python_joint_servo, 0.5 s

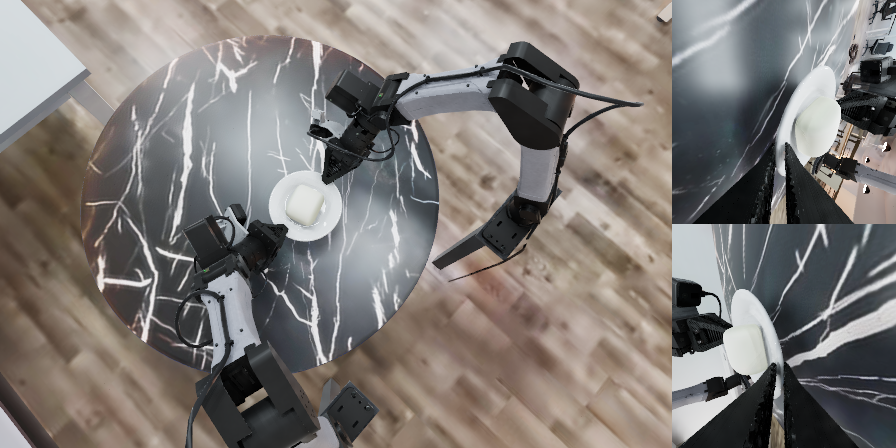R joints 18 113 68 -23 -45 26, 355 -70 61, 4 75 -66, 2 -66 -75, 10. L joints -17 111 65 -22 44 -28, 347 81 60, 4 -74 -67, 1 -67 74, 11. Camera 136 147 910, 16 -18 -97, -73 -68 0
right.servo_j([0.309, 1.976, 1.187, -0.400, -0.791, 0.458])
right.gripper.move(0.010)
left.servo_j([-0.290, 1.939, 1.133, -0.385, 0.768, -0.486])
left.gripper.move(0.011)

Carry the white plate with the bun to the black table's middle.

right.servo_j([0.308, 2.280, 1.621, -0.608, -0.797, 0.436])
right.gripper.move(0.005)
left.servo_j([-0.199, 2.233, 1.550, -0.682, 0.799, -0.298])
left.gripper.move(0.006)
